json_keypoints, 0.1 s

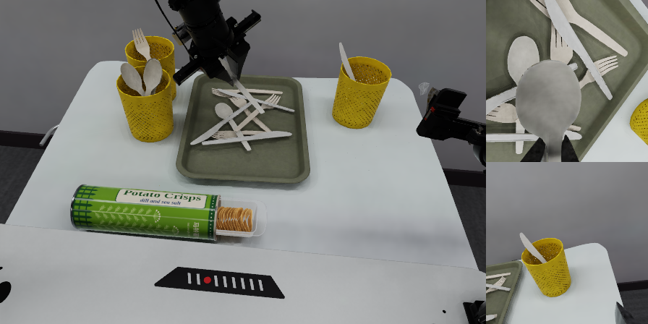R 242 -293 202, 98 5 -18, 1 -98 -22, 88. L 407 14 106, 25 -31 -92, 55 -74 39, 10. Camera -166 -13 507, 68 0 -73, 4 -100 3
{"right": {"points": [124.3, -299.0, 223.5, 241.8, -240.8, 214.1, 242.6, -345.9, 190.4]}, "left": {"points": [377.7, 51.0, 216.7, 415.5, 3.3, 112.3, 399.2, 25.3, 100.6]}}

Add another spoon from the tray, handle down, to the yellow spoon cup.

{"right": {"points": [124.3, -299.0, 223.7, 241.9, -240.8, 214.3, 242.6, -346.0, 190.6]}, "left": {"points": [378.3, 51.9, 220.0, 415.4, 8.0, 114.2, 404.6, 22.8, 106.2]}}
